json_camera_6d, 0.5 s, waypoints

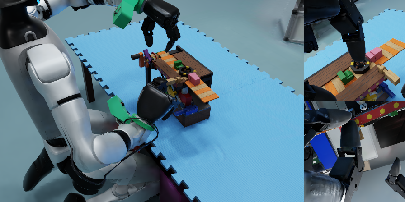R 37 -25 843, 55 -22 80, 12 -94 -33, 0, tips 9 85 120, 6 93 114, -42 46 51. L 20 -154 840, -5 86 50, -80 -34 50, 51, tips -8 -57 130, -9 -116 125, -46 -48 60. Camera 655, 0 -79 -62
{"right": {"position": [0.037, -0.025, 0.843], "rotation": [-0.824, -0.280, 0.493, 0.118, -0.935, -0.334], "gripper": 0.000, "thumb": [0.009, 0.085, 0.120], "index": [0.006, 0.093, 0.114], "middle": [-0.042, 0.046, 0.051]}, "left": {"position": [0.020, -0.154, 0.840], "rotation": [-0.603, 0.371, -0.706, -0.796, -0.341, 0.501], "gripper": 0.051, "thumb": [-0.008, -0.057, 0.130], "index": [-0.009, -0.116, 0.125], "middle": [-0.046, -0.048, 0.060]}}

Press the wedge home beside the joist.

{"right": {"position": [0.033, -0.043, 0.834], "rotation": [-0.803, -0.195, 0.563, -0.018, -0.937, -0.350], "gripper": 0.000, "thumb": [0.009, 0.085, 0.120], "index": [0.006, 0.093, 0.114], "middle": [-0.042, 0.046, 0.051]}, "left": {"position": [0.020, -0.154, 0.840], "rotation": [-0.604, 0.370, -0.706, -0.795, -0.342, 0.501], "gripper": 0.057, "thumb": [-0.008, -0.058, 0.130], "index": [-0.009, -0.115, 0.125], "middle": [-0.046, -0.048, 0.060]}}
